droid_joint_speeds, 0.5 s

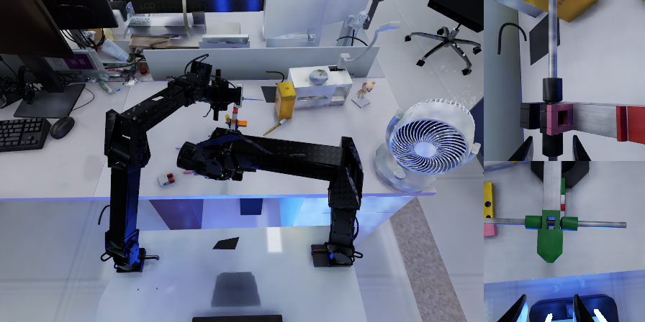R joints 71 104 95 -72 31 76, 207 16 175, 51 -5 -86, -12 -99 -1, 31. L joints -24 125 108 -23 15 78, 526 7 145, 52 -55 -65, -74 10 -67, 27. Camera -195 -25 835, 54 0 -84, -3 -100 -1

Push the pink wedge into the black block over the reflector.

[0.00, 0.00, 0.00, 0.00, 0.00, 0.00, 0.63, 0.08, -0.26, -0.20, -0.18, 0.03, -0.29, 0.68]
